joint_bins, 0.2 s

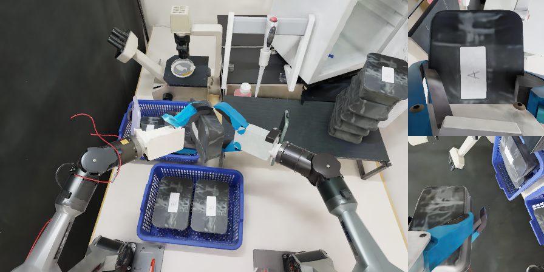R joints 11 65 -52 84 45 155, 303 5 356, 51 83 -20, -38 1 -93, 108. L joints -10 59 -58 -57 42 96, 296 36 355, 64 -72 -28, 35 -5 94, 120. Camera -81 7 915, 53 3 -85, 6 -100 0

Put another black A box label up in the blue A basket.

128 128 128 128 128 128 219 127 128 128 130 127 127 205
